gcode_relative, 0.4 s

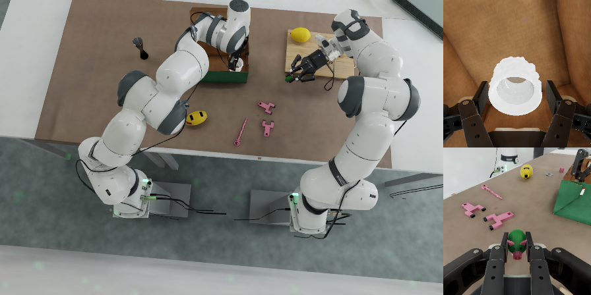R 505 -271 79, -50 77 -39, 84 54 0, 26. L 576 -27 51, -4 -3 -100, 96 -29 -3, 71. Camera -141 -8 1182, 26 1 -97, 8 -100 1

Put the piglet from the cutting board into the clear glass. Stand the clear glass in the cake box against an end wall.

T1 G91 G1 X0.0 Y0.0 Z0.3 A0.0 B0.0 C0.0 S0.4
T2 G91 G1 X-0.3 Y0.1 Z27.8 A0.0 B0.0 C0.0 S71.7
